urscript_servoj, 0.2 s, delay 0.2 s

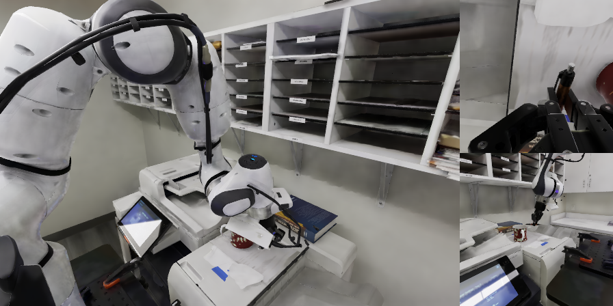R joints -36 27 19 -138 11 182 -37, 538 -152 89, 32 3 -95, -7 100 0, 15. Camera 10 -467 616, 70 63 -33, 67 -74 -1
servoj([-0.6238, 0.4776, 0.3282, -2.4017, 0.1887, 3.1763, -0.6396])
rq_move(212)

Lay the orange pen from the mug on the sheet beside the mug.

servoj([-0.7222, 0.6648, 0.3990, -2.3672, 0.1544, 3.3713, -0.7162])
rq_move(254)
